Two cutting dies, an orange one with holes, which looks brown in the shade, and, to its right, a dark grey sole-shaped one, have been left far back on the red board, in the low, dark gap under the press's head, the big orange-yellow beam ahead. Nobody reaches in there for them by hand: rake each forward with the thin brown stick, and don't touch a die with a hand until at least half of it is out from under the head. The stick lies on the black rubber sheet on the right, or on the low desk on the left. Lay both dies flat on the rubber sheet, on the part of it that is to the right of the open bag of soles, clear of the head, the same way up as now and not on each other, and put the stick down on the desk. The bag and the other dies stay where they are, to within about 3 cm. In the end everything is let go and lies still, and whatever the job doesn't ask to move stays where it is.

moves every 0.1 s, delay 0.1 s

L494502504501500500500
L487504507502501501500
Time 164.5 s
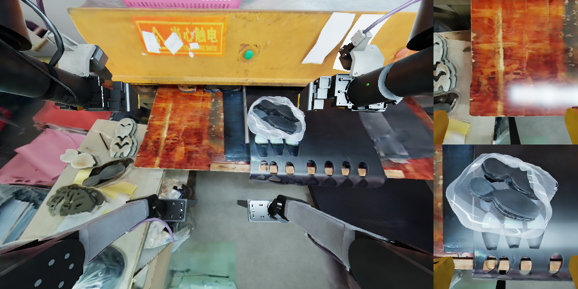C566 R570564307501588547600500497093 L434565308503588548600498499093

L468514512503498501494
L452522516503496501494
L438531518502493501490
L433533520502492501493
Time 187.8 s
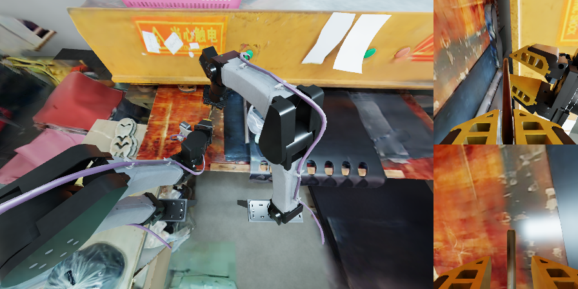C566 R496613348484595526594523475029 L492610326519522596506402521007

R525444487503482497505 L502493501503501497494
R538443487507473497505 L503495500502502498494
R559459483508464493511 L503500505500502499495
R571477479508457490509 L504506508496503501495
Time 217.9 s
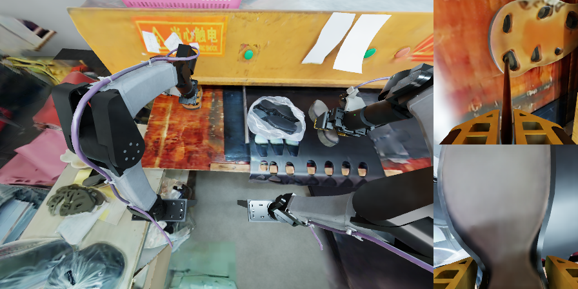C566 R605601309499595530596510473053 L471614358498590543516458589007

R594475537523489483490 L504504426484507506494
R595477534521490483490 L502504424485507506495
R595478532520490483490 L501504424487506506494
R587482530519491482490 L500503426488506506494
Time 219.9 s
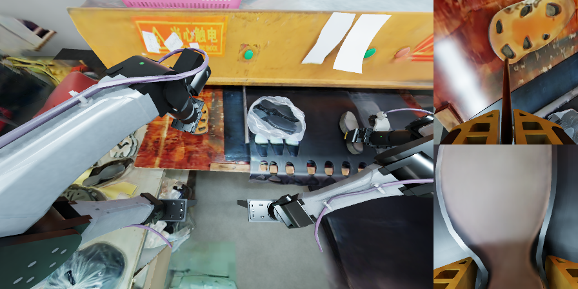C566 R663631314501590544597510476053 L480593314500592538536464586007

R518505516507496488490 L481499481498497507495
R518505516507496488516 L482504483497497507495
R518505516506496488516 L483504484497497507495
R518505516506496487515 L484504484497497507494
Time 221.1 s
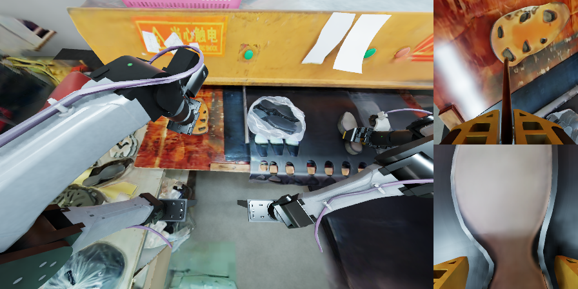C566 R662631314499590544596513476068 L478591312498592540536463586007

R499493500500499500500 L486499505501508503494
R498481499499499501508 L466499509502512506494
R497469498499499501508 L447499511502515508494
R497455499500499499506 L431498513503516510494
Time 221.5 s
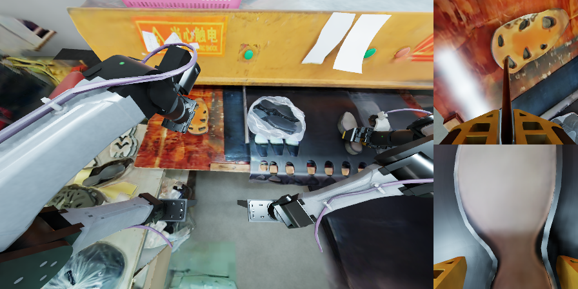C566 R661630314496590543596516475074 L471591314496592540540465584007

R498444501502500496500 L426496515504518511494
R491436503503499494500 L425497517505519511494
R485428505505498491500 L426498519505520511494
R466423507507497488500 L426498520505519512494
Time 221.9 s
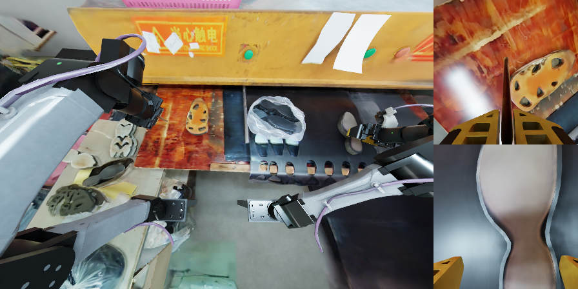C566 R658623312492591541595519475077 L443591318490590542548468582007

R452420509509495486500 L427497521505519512494
R435429511508493487500 L426499523505519512494
R435439515509493486500 L424499527505518512494
R435453515508494487500 L422496531507518513494
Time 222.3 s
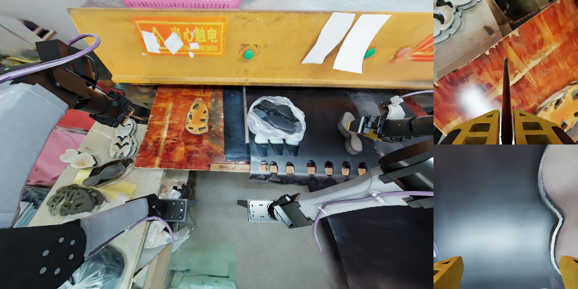C566 R640607312492591541596518479077 L416593320483589543557473578007

R435460515508496487500 L421492533509517514494
R434463518509496487495 L420495533509517514494
R432465520510497487495 L420500532509516514494
R434467521511498487494 L421506532508515514494
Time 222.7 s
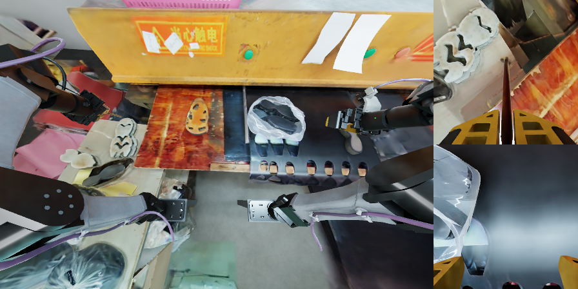C566 R613601314489591540598517487074 L390595325478586546565478573007

R437470522512499487500 L422511531508515515494
R441473524513499488495 L422515531509515515494
R442475527513500489500 L422519530509514515494
R441477531514500489500 L422525529509514515494
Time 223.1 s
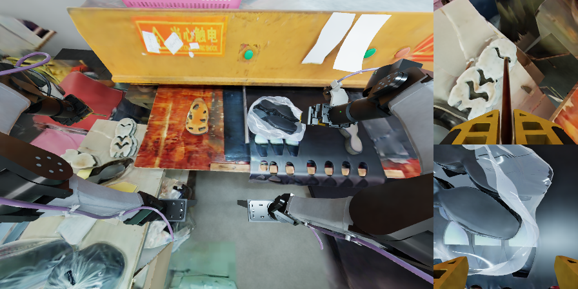C566 R588598318490591540599513495068 L365603330474583549572483567007

R439478535515500490500 L424529529508513515494
R437479539516500491500 L426534527508513515494
R436478542517500492500 L427536526507513514494
R434481546518499493500 L428538524507513513494
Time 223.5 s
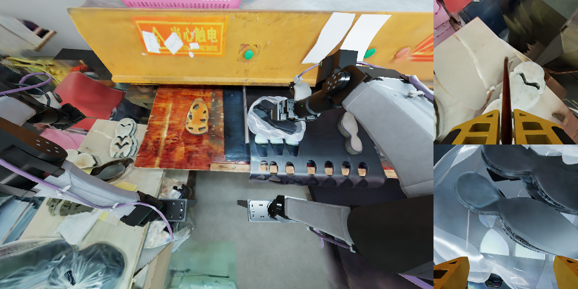C566 R563599324490591539600509505067 L342617334470580552578489562007

R432485551517499495500 L429540523506512512494
R432485556517498496500 L437536520506511511494
R430479560519498497500 L446533517506510509494
R429478561520498499500 L461522514506508508494
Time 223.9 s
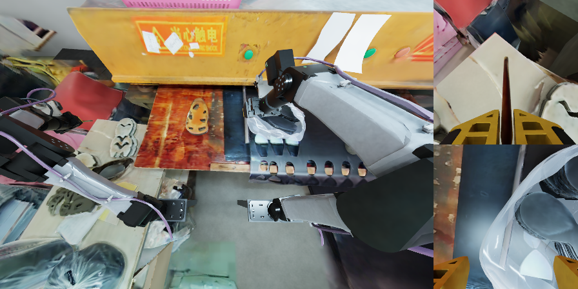C566 R538604333491592538599504514067 L320632338467576556582495557007

R427480560520497500500 L472513512505506506494
R430487559519497500500 L486505510504506504494
R431492557518498501500 L492501509504505503494
R435497555517498502500 L498503506503505501494
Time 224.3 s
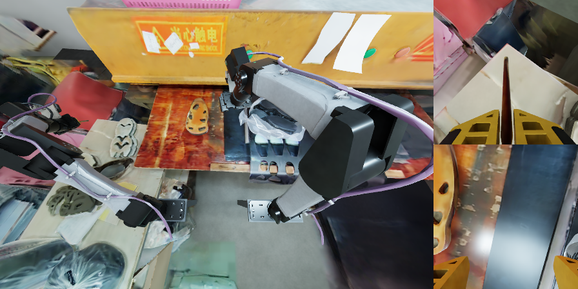C566 R515609345491591540598500522067 L312636340464573558584498555007

R437500553517498502500 L500506504503504500494
R438504553517498503500 L500506504503504500494
R436507553516498503500 L500507504503504500494
R443508551517499504500 L499507503502503500494
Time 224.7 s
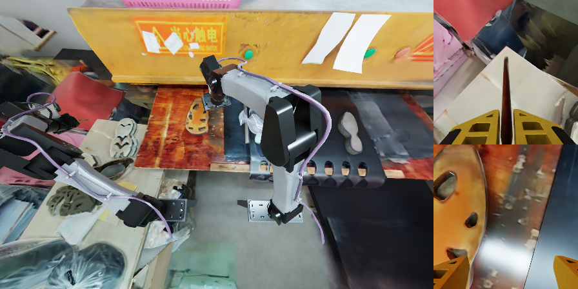C566 R496620356491591541596498527067 L312636341464572559585498553007

R451508547516499505500 L498506502
R468504537515500505500 L497503502
R479498535515501505500 L497496502
R485489529515501505500 L496492502
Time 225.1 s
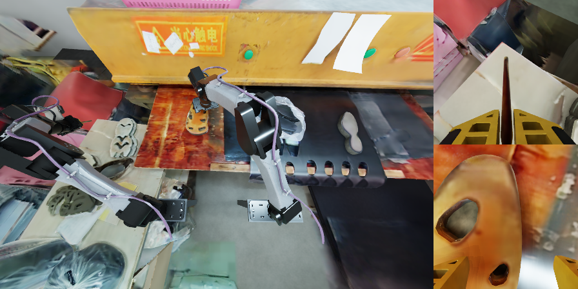C566 R485634363490591541595497530067 L312639341467573560586496551007

R487484527514501504500 L497493502
R489484524513501504500 L498494501
R490484521512501503500 L499497500
R491484519512501503500
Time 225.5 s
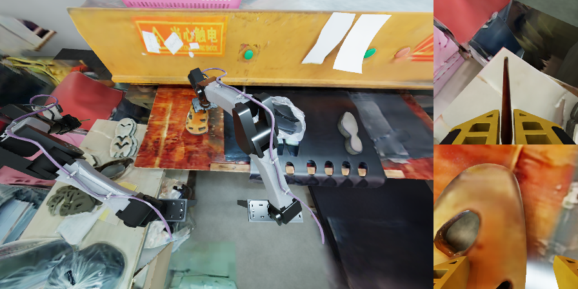C566 R483635366488589544596498530067 L311638342466571561586497551007

R492484519511501503500
R492484519511501502500
R492484518511501502500
R492484517511501502500
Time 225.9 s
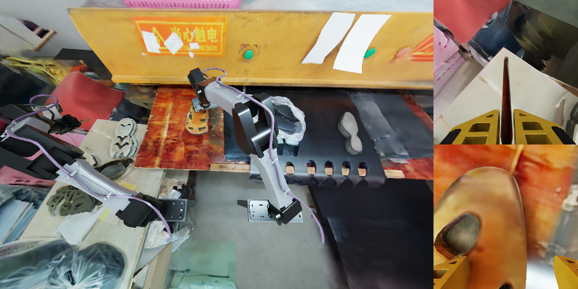C566 R483635367488589545596498529067 L311638342466571561586497551007

R492485514509501503500
R492486511507500503500
R493489507505500502500
R495491504503499502500
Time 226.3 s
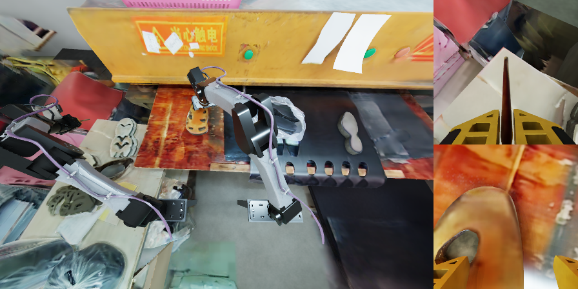C566 R482633370489586551596497528067 L311638342466571561586497551007

R496493502
R498495501
R500496500
R500496499
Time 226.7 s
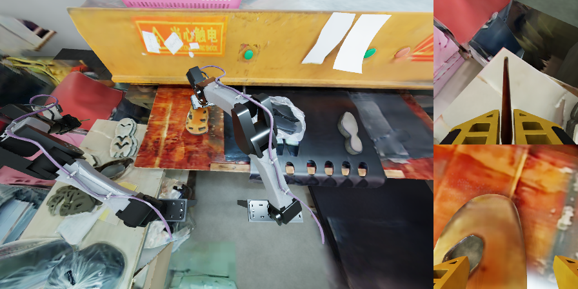C566 R481632371487584552596497528067 L311638342466571561586497551007

R500496499
R500497499
R500497499
R500497499
R500497499
R500497499
R500497499
R500497499
R500497499
R502500497497501500500 L499502500501500501494
R504503495493501499500 L497505501501500502494
R504503496491502498500 L496517502502501503494
R504505498490503498500 L495528502502501503494
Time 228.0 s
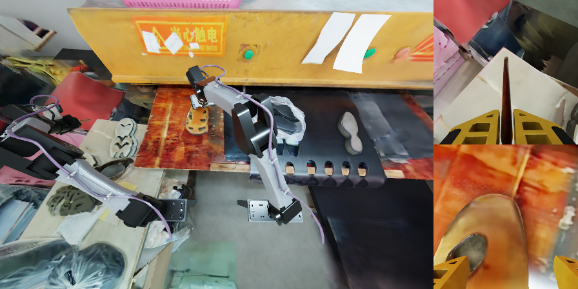C566 R481630371486585552596498529067 L311638342465571562586498551007

R503516500490503498500 L497540499
R506532498489503497500 L500550497
R509539494488503496500 L504558494
R511536493490503496500 L507560491
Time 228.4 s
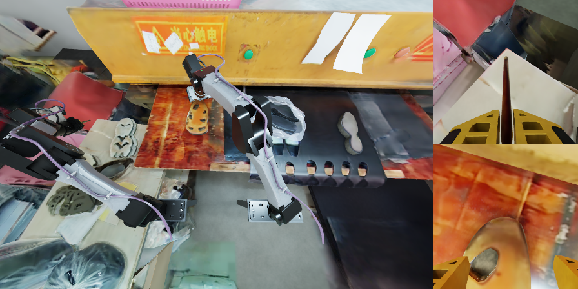C566 R478624374484583553596501529067 L310644342463568563586499552007

R509532494492503497500 L508556491
R507530496493503497500 L507550491
R507533496494503498500 L507546492
R507537496494503498500 L509549491
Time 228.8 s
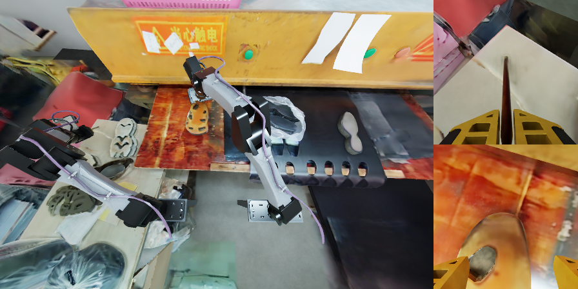C566 R478626374484585551596501529067 L312656338463569562585499552007

R507541496494503497500 L513555488498502497494
R507540496494503498500 L517561485496502495494
R506537497495503498500 L521563484494501492494
R507539496494503498500 L524564482493501489494
